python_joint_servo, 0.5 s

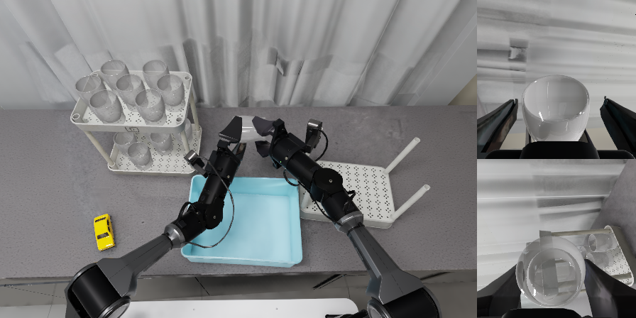R joints 21 87 -74 91 17 -1, 442 -65 271, 79 59 -17, -15 -10 -98, 62. L joints -44 99 -72 -37 -41 -63, 444 -22 268, 91 -37 19, -14 16 98, 92. Camera 1 -8 852, 52 -1 -85, -2 -100 0
right.servo_j([0.362, 1.511, -1.288, 1.580, 0.303, -0.013])
right.gripper.move(0.062)
left.servo_j([-0.764, 1.730, -1.254, -0.639, -0.713, -1.093])
left.gripper.move(0.092)

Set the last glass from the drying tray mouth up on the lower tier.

right.servo_j([0.362, 1.513, -1.289, 1.577, 0.300, -0.010])
right.gripper.move(0.052)
left.servo_j([-0.755, 1.739, -1.274, -0.652, -0.708, -1.096])
left.gripper.move(0.062)
